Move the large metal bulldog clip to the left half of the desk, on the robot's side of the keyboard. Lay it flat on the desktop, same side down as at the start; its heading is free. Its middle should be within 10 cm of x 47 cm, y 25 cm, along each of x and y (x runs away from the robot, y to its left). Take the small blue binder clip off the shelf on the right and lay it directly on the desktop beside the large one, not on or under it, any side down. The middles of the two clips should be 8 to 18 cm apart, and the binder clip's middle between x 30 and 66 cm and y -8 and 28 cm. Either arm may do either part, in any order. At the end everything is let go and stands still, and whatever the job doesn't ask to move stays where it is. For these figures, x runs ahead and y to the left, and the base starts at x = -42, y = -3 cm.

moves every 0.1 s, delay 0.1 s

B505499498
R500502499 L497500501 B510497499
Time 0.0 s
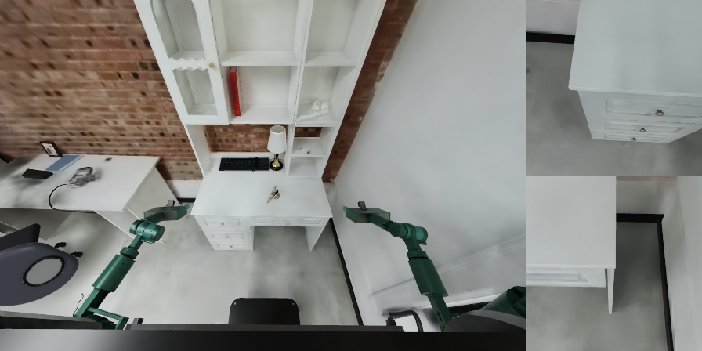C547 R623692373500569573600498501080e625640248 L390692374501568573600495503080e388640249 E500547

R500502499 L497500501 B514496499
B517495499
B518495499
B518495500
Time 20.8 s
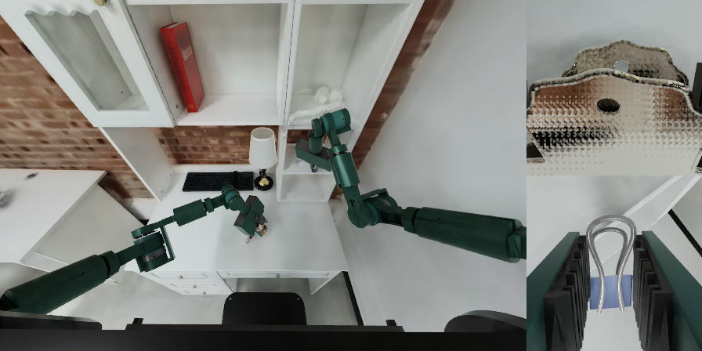C547 R564632387526590536581500442018e574601310 L502691342541591497462514408066e417617301 E500547

R511501500 B501519499
R511501500 B501519499
R511500500 B501519499
R511500500 B501519499
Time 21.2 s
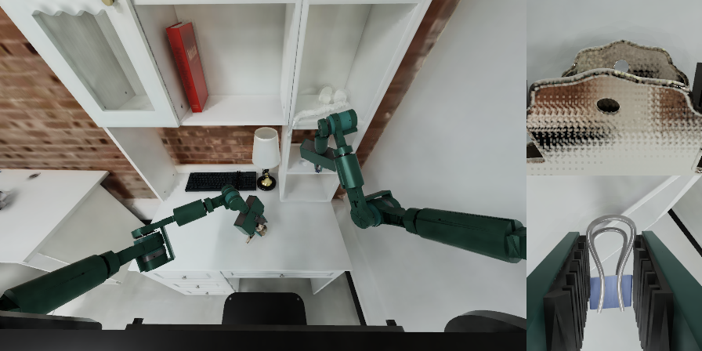C547 R568632387526590536581500442018e577602310 L502691342541591497462514408066e417617301 E500547

R511501500 B501519499
R511501500 B501519499
R511501500 B501519499
R511500501 B501518499
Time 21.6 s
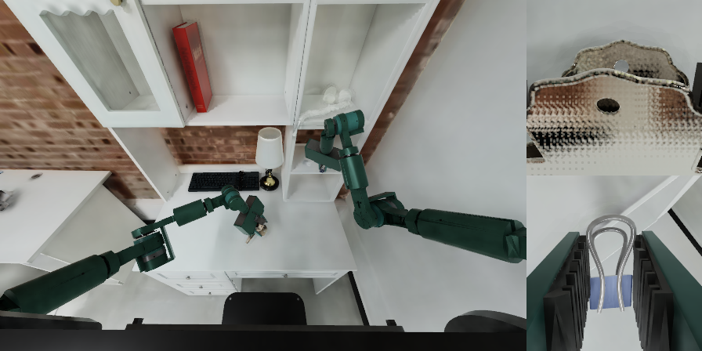C547 R573632387526590536581500442018e580604310 L502691342541591497462514408066e418617301 E500547

R511500501 B501518499
R511501500 B501518499
R511501500 B501519499
R511501500 B501519499
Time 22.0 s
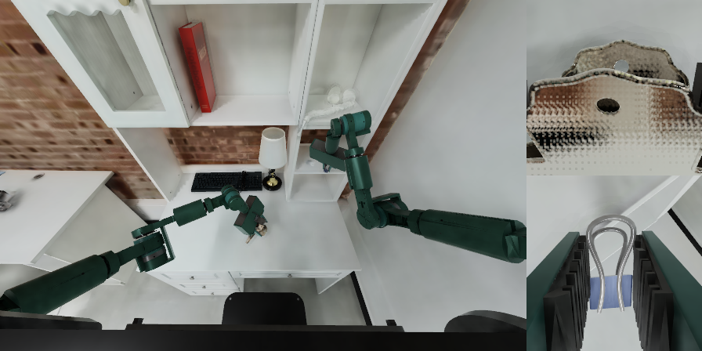C547 R578632387526590536581500442018e583605311 L502691342541591497462514408066e417617301 E500547

R511501500 B501519499
R511500500 B501519499
R511500500 B501519499
R511501500 B501519499
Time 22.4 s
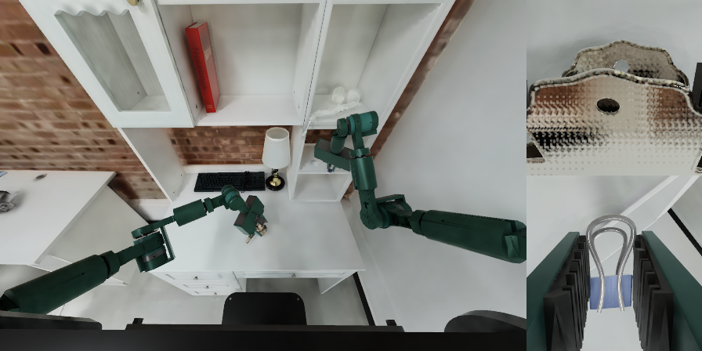C547 R582632387526590536581500442018e586606311 L502691342541591497462514408066e417617301 E500547

R511501500 B501519499
R511500501 B501519499
R506500500 B501514499
B501509500
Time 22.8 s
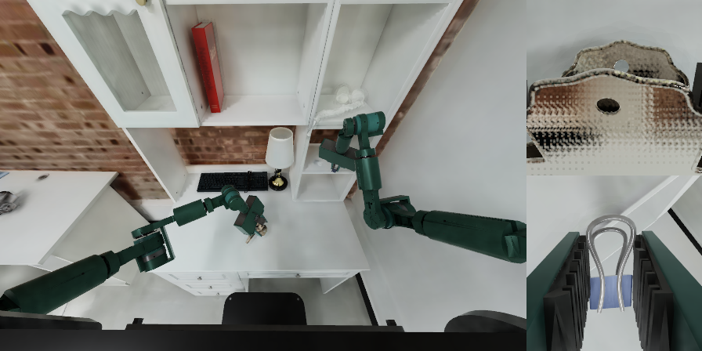C547 R586632387526590536581500442018e589607311 L502691342541591497462514408066e418617301 E500547

hold
hold
hold
hold
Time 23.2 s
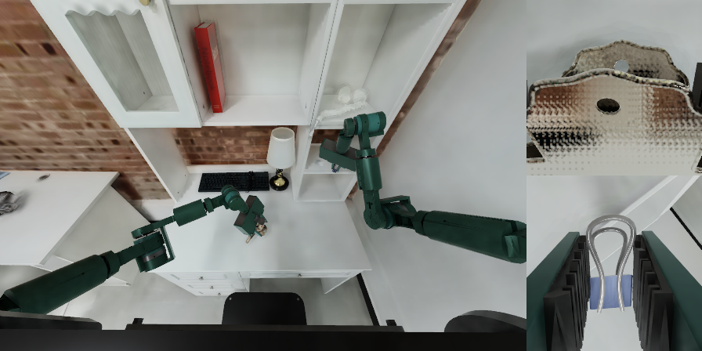C547 R586632386525590537582500442018e588609309 L502691342541591497462514409066e416617301 E500547

R492502492501496500490 L495500500
R484503484501493500490 L490500500
R471507472501490500490 L485501501
R461508463502486500490 L482501501
R453514460502483500490 L476500501
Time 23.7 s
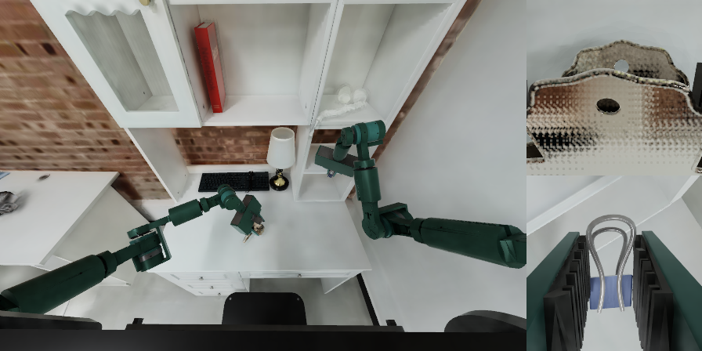C547 R572634374518588543591502458018e586616301 L496691343541591497462514408066e410619300 E500547

R449518460502482501490 L472500501500499500490
R447522464503480501490 L469501501500498501490
R446526468503480500490 L467501501
R445530471502480500490 L466500501500499500490
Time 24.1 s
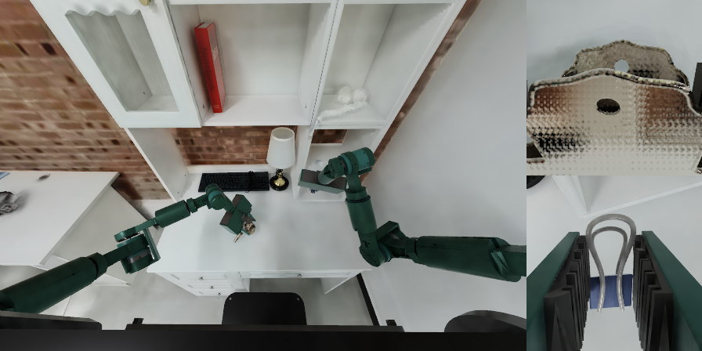C547 R549644359504587550599503487018e584624288 L482690343541591498464514408066e399621299 E500547

R444531474503479500490 L466500501
R445532474503479500490e508511482 L466501501500498500490
R445533474503480500490e508509487 L466500501
R445532476503480501490 L466500500
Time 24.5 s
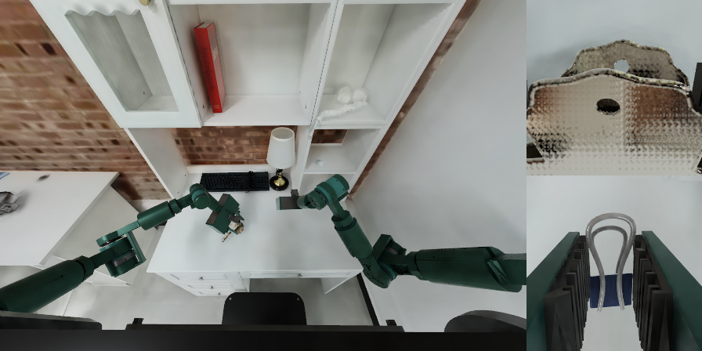C547 R524658348487584553598503519018e585629279 L468690344541591499466514407066e387622296 E500547

R445532475502479501490 L466500501500499500490
R445531475503479500490 L468502501
R445531475503480500490 L470504500500498501490
R445531475503480500490 L477510500
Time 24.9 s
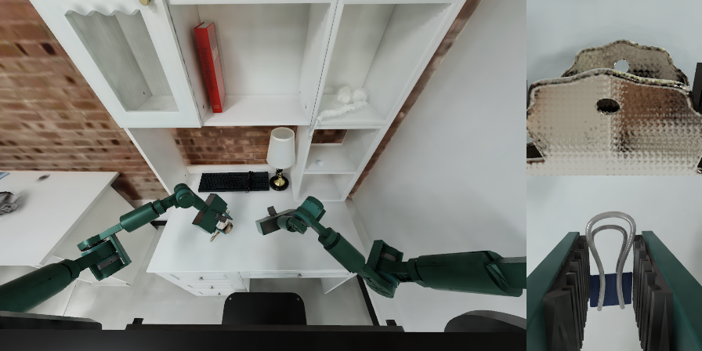C547 R503670339473582550589502545018e584630275 L456690344541591500467514407066e379622294 E500547

R445531475503480501490 L482515500
R448535478503481501490e489493506 L490515500
R452539481503483500490e485490509 L496514500
R466540491502489500490 L499511499
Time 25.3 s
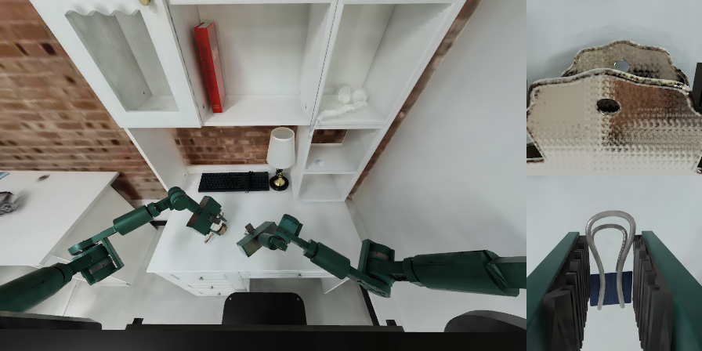C547 R479689328458580543571500570018e578627275 L451697345540591500468514406066e375623292 E500547

R478540498501494500490 L500509499
R488530501 L500508500
R495521502 L500506500
R497514502 L500506500
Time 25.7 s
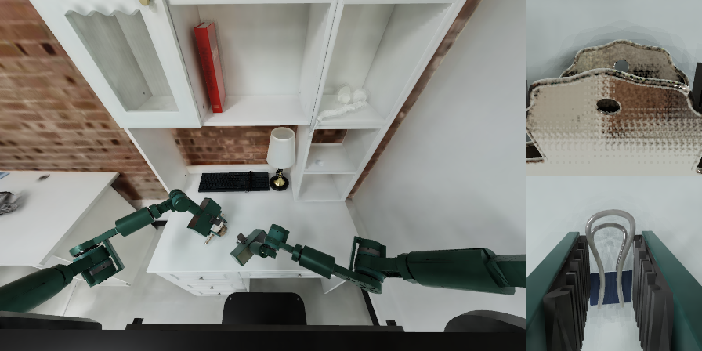C547 R474701329457580542568499573018e573625276 L451699345540591500468514406066e376623291 E500547

R498511502 L500506500
R499506502 L500503499
Re501499505
Re502499505
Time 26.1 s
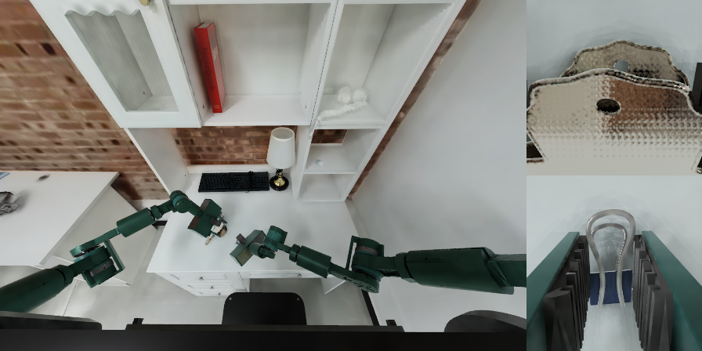C547 R473703329456579542568499573018e571623277 L450701345540591500468514406066e376624291 E500547

hold
hold
R500500500500500501514 L500500500500500500516
R500500500500500501514 L500500500500500500516
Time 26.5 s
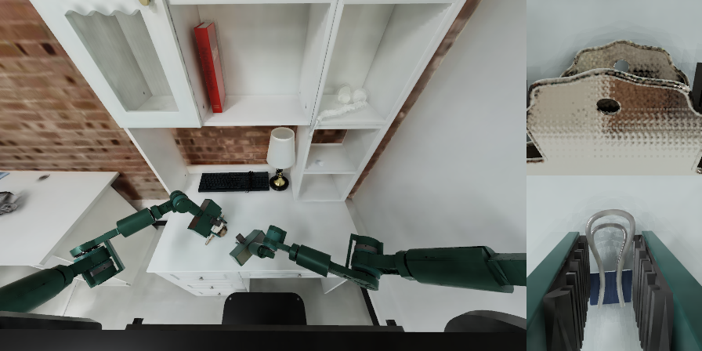C547 R474703330456579542568499573026e572623278 L450701345540591500468514406074e376624291 E500547

R501500500500500500509 L500501500500500500512
R500500499
hold
hold
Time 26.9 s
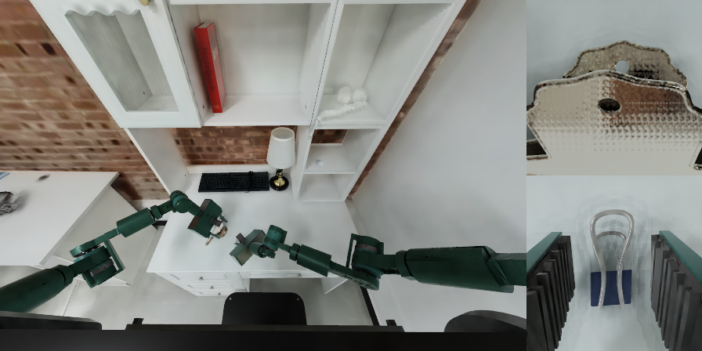C547 R474702330456579542568499573031e573624278 L451700344541591500468514406080e375623291 E500547

hold
R502493499 L496492500
R503486497 L492483500
R507478493 L484472499
R510471490 L479463497
R514471487 L472467491
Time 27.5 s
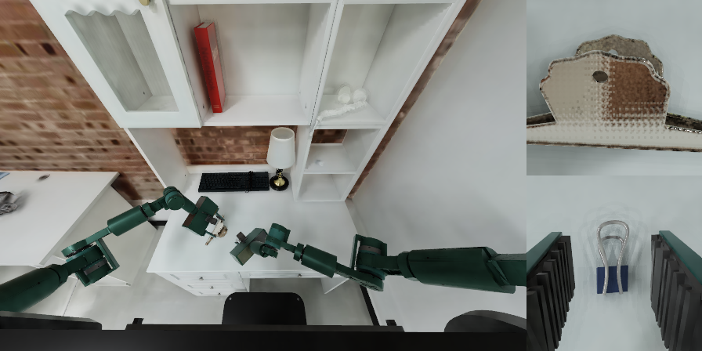C547 R477691326456579542569500573031e578627277 L444687343541591500467514407080e367621289 E500547

R516473485 L466473485
R514479487e515505504 L469480484
R512483490e512502506 L475485485
R508487493 L482490490
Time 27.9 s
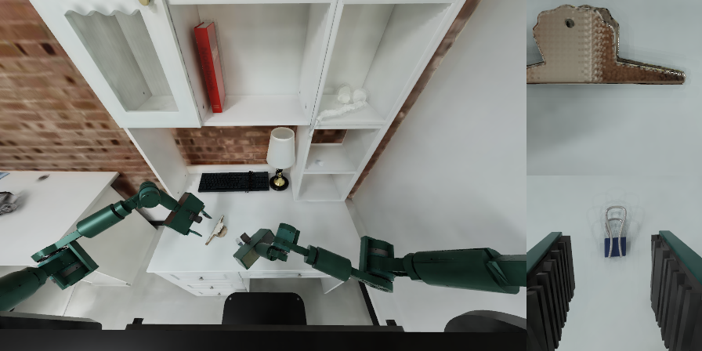C547 R482683321456579542568500573031e584629277 L433679337541591500467514407080e357618286 E500547

R506492495 L488494494
R503496497 L494497497
L498500499
hold
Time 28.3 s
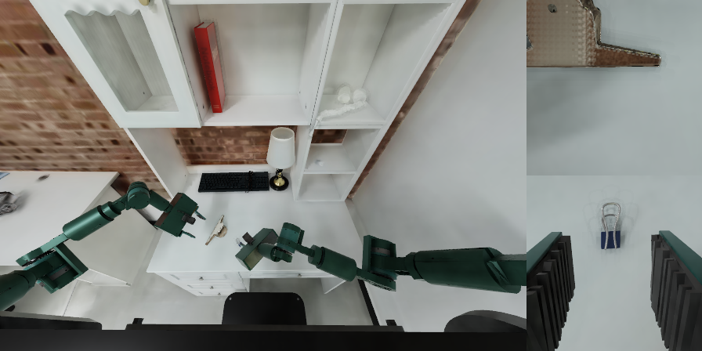C547 R484680320456579542568499573031e586629278 L430677335540591500467514407080e354617284 E500547

hold
hold
hold
hold
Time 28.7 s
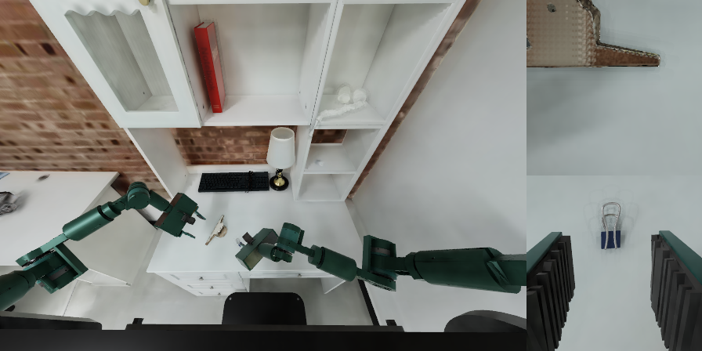C547 R484680320456579542568499573031e586629278 L430677335540591500467514407080e354617284 E500547

hold
hold
hold
hold
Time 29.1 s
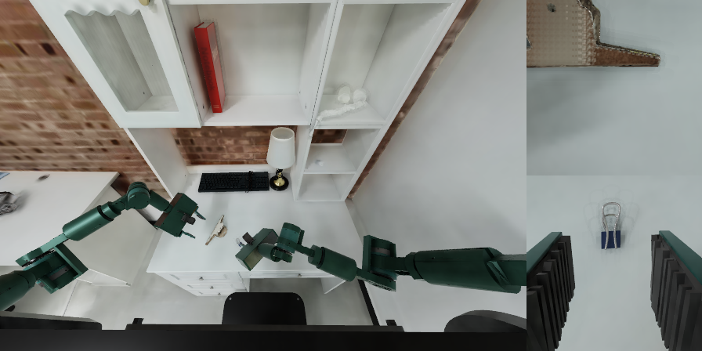C547 R484680320456579542568499573031e586629278 L430677335540591500467514407080e353617284 E500547

hold
hold
hold
hold
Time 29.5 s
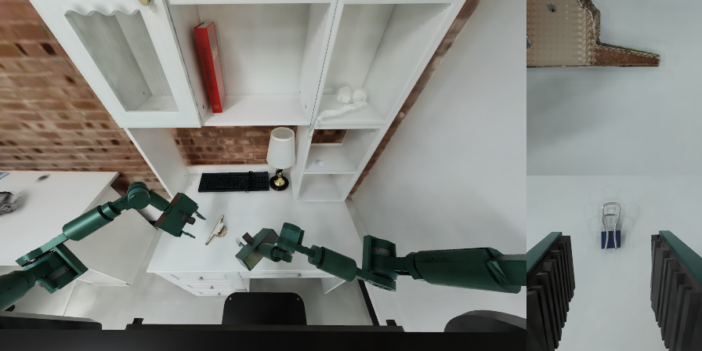C547 R484680320456579542568499573031e586629278 L430677335540591500467514407080e353617284 E500547

done
